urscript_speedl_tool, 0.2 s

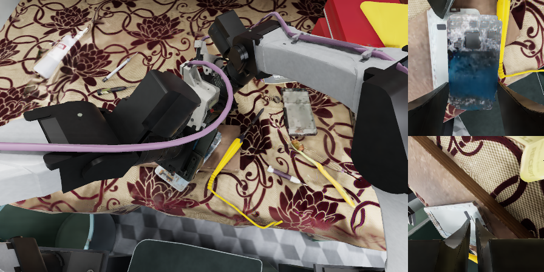R -20 513 278, -60 79 -9, 74 60 31, 6. L -44 450 174, 40 82 41, 80 -10 -59, 58. Camera 558, -3 90 43, 100 3 0

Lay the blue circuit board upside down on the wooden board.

speedl(in_tool([0.045, -0.038, -0.111, 0.26, 0.32, 0.03]), a=5) # right
rq_move(219) # right
speedl(in_tool([0.025, -0.011, -0.023, -0.21, 0.13, -0.24]), a=5) # left
rq_move(205) # left
